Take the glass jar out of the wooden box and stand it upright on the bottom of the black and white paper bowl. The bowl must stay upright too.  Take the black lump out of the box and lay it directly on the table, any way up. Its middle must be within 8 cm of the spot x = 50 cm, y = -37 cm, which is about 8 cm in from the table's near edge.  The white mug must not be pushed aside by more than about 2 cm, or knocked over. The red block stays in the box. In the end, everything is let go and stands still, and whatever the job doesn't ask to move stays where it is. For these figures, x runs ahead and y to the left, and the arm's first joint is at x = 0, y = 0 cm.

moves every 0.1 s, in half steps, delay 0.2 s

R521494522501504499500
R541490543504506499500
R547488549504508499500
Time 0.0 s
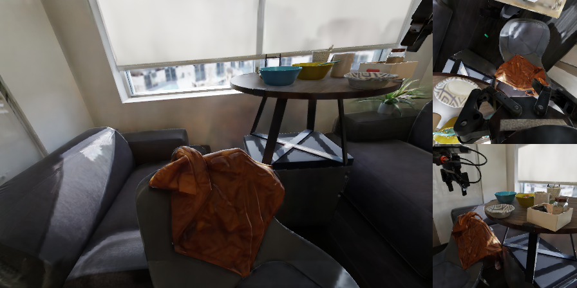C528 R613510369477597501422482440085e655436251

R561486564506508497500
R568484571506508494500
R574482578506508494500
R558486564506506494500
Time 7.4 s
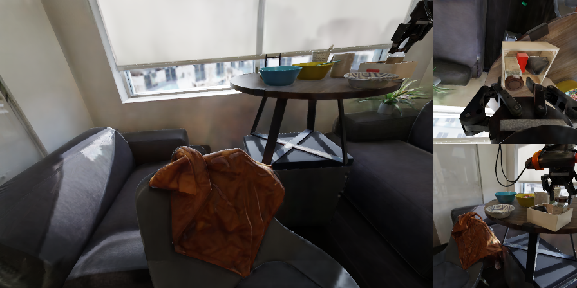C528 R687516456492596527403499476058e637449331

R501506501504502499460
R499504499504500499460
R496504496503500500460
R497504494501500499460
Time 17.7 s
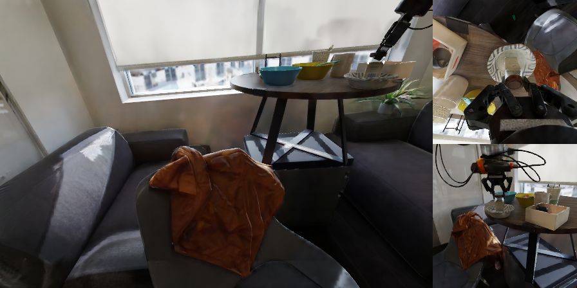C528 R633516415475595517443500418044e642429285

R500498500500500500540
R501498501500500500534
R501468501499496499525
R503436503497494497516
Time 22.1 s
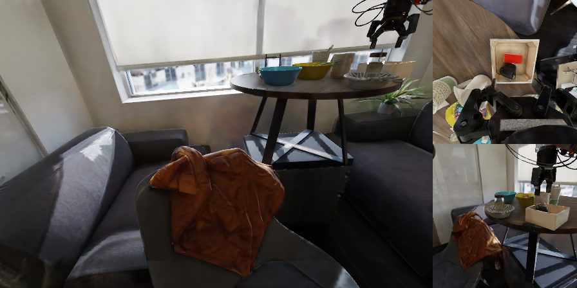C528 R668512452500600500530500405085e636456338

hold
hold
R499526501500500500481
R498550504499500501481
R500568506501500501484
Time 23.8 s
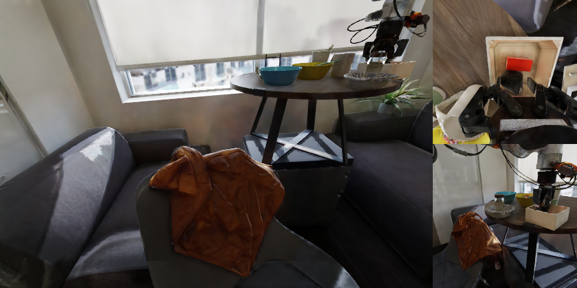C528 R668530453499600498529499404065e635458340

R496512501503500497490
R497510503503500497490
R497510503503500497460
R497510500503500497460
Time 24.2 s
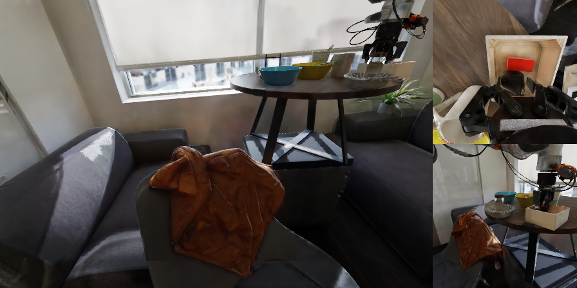C528 R668531453499600498529499404054e635459340

R497510500503500497460
R497510500503500497460
R497510500503500497460
R499508499501500499460
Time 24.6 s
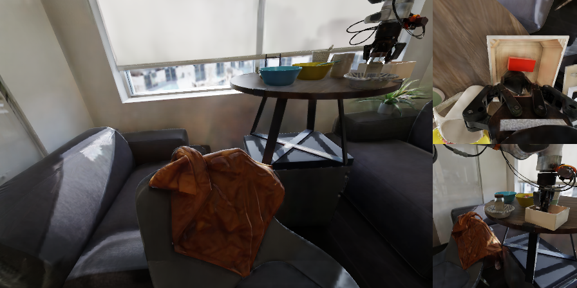C528 R668531453499600499529499404049e634458340

R499508496
R499508496
R499508496
R499508496
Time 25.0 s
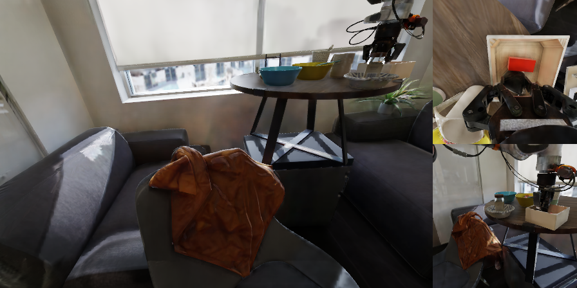C528 R668532454499600500529500404049e634458339

R499508496
R499508496
R499508496
R499508496
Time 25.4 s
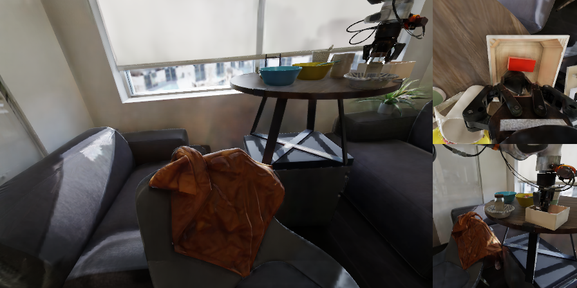C528 R668531454499600500529501404049e634458339

R499508496
R503488497
R504468499
R506446497
R507424499
R509386497
R510356496
R513380496
R513418496
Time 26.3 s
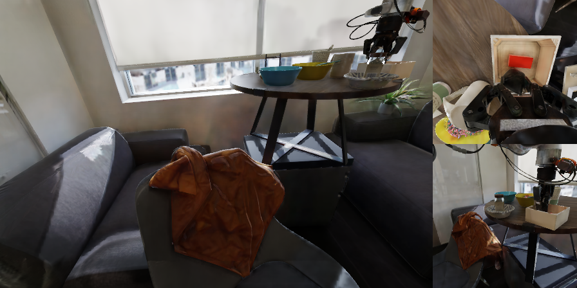C528 R667519454499600501531501405049e635458339

R511458497
R510480496
R509486497
R509486497
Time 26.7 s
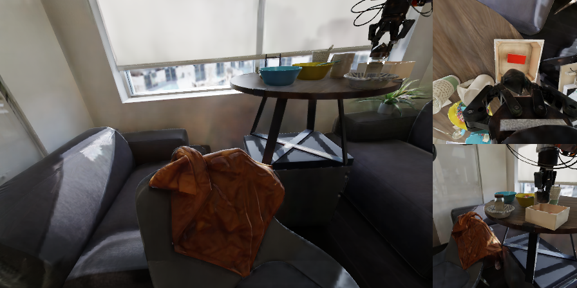C528 R668513454499600501531501405049e637458339

R507482502
R506480506
R501478507
R497482506
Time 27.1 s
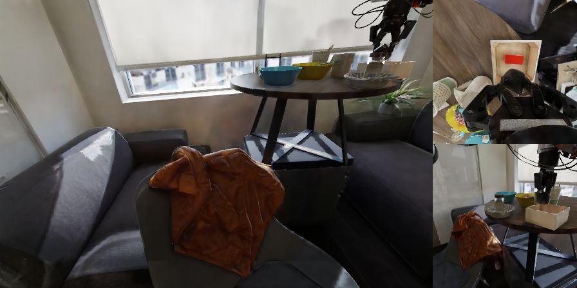C528 R669514453498600498529499404049e638459340

R497488503
hold
hold
R501504499
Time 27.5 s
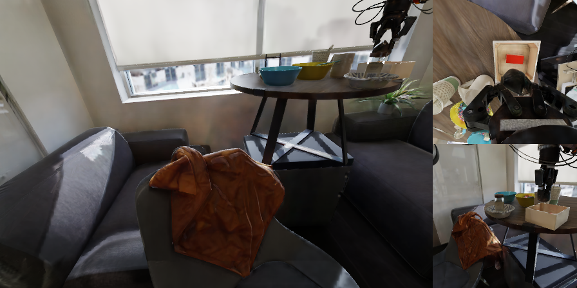C528 R668511454499600500529500404049e638460341

R501504499
hold
hold
hold
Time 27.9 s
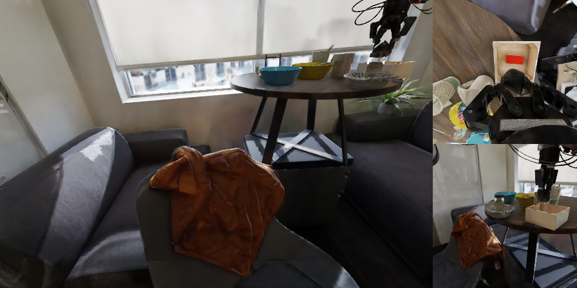C528 R669511454500600499529499404049e637459340

hold
R475498482
R450498465
R446496460
R429496449
R422496439
R418500429
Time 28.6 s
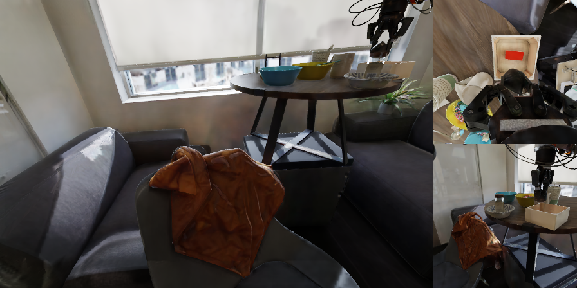C528 R663511451501600498530498405049e634455337

R429530435
R445558442
R462576451
R478564460
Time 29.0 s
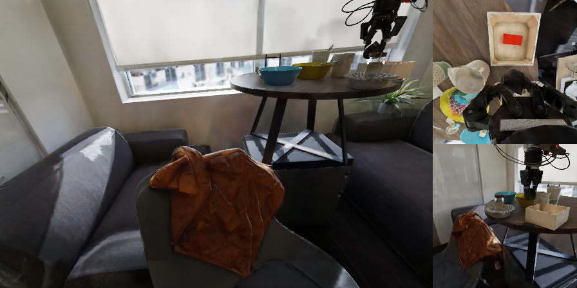C528 R652513445501600498530498405049e630448330

R488556470
R492546477
R495538483
R495534486
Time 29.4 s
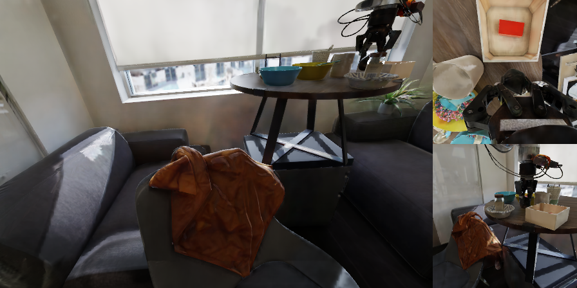C528 R650524442500600497530497405049e629446326

R493528487
R495522489
R495518489
R495516491
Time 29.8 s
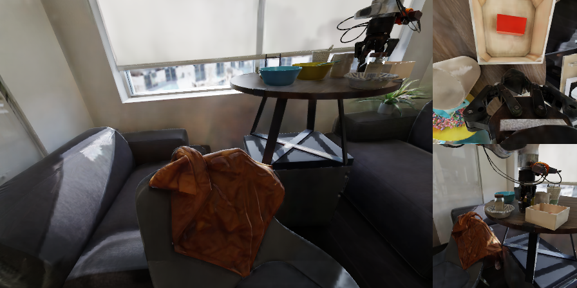C528 R650529441500600497530497405049e628446326

R495516491
R495516491
R496510493
R496506493
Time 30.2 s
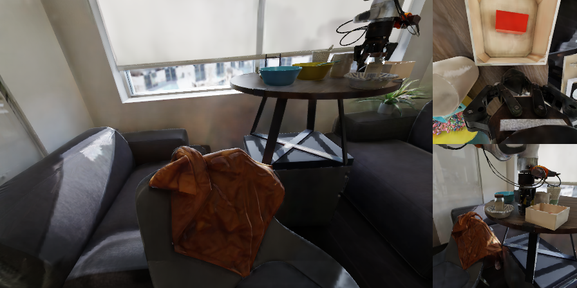C528 R650531441500600497530497405049e628446326

R496504493
R496504493
R496504493
R496504493
R496502493
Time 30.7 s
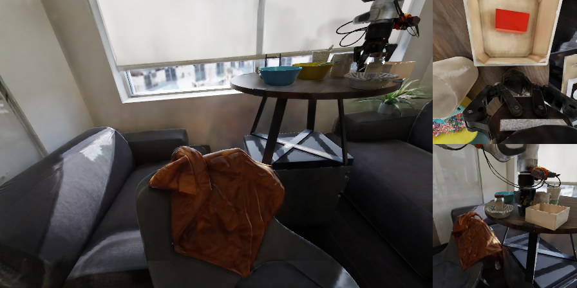C528 R650532441500600498530498404049e628445326

R496502493
R496502493
R497502494
R497502494
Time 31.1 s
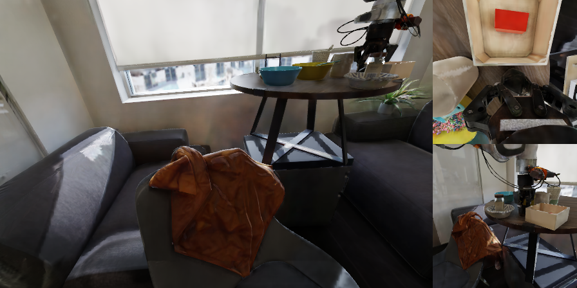C528 R650532441500600500529500404049e629444324

R499502496
R500502497
hold
R501502499500500500536
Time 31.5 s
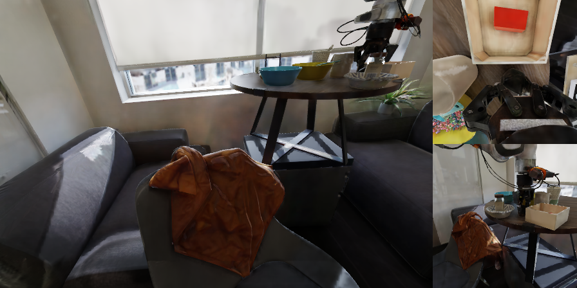C528 R649532440500600500530500404049e628444324

R500502500500500500536
R500500500500500500536
R503496503500500500528
R504458507500500500519
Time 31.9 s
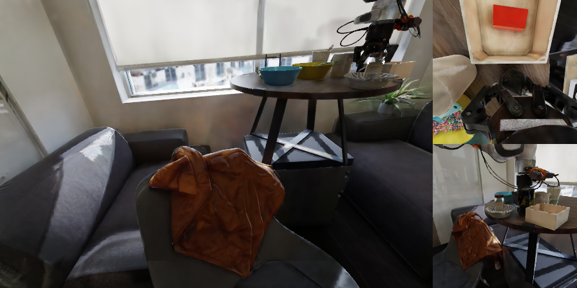C528 R649533439500600499530499404065e628444324

R504422507503500500511
R501380507
R501352504
R504384504
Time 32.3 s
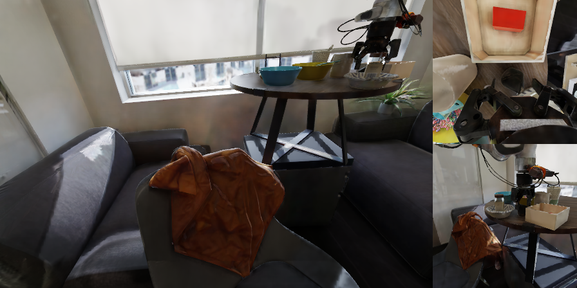C528 R649524440498600500530501405084e629443322

R507428504
R510472504497502494500
R511496506494502494500
R511502506494502494500
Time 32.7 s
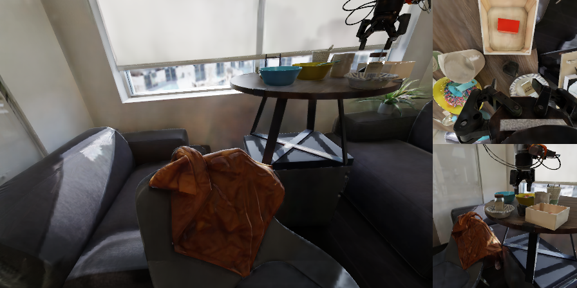C528 R648512439497600502531503405084e630441320

R513500507496502493500
R512498510497502494500
R510498510
R504498507
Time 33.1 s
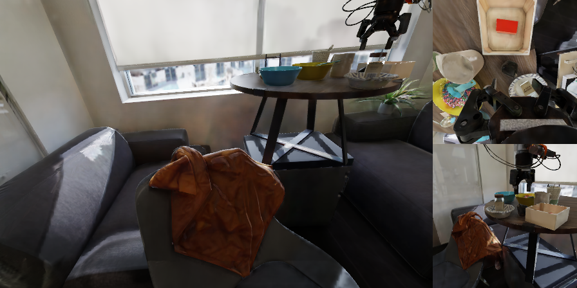C528 R649512439499600500530500405084e630442321

R501498504
hold
hold
hold
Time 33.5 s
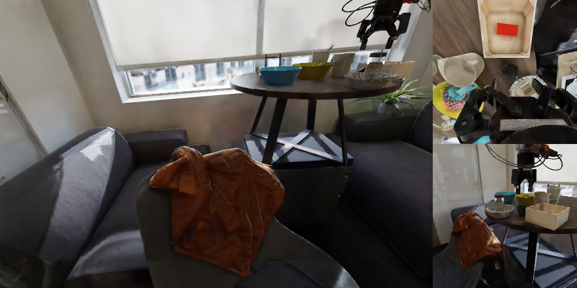C528 R650512441500600499530500404084e630443323

hold
hold
hold
hold
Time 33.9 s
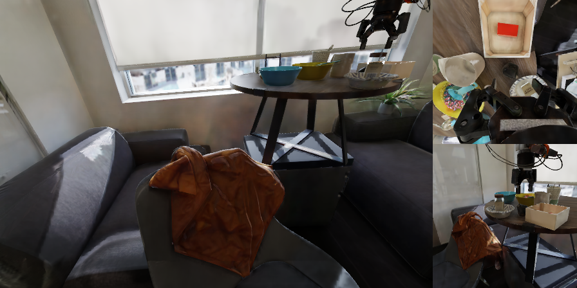C528 R650512441500600500530500405084e630443323

hold
hold
hold
hold
